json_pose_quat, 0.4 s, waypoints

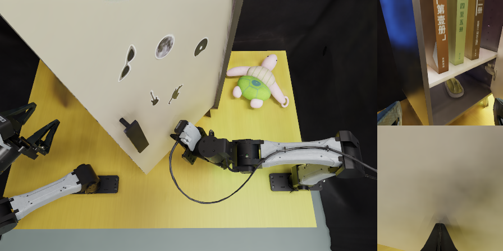R 103 63 271, 47 80 -37, 87 -50 3, 0. L 93 368 468, 82 -57 -6, -57 -82 -1, 77. Camera -154 16 1014, 37 0 -93, -1 -100 -1
{"right": {"position": [0.103, 0.063, 0.271], "rotation": [0.270, -0.712, -0.421, -0.493], "gripper": 0.000}, "left": {"position": [0.093, 0.368, 0.468], "rotation": [0.203, 0.693, -0.219, 0.656], "gripper": 0.077}}

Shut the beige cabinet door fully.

{"right": {"position": [0.162, 0.102, 0.268], "rotation": [0.220, -0.754, -0.340, -0.517]}, "left": {"position": [0.093, 0.368, 0.467]}}
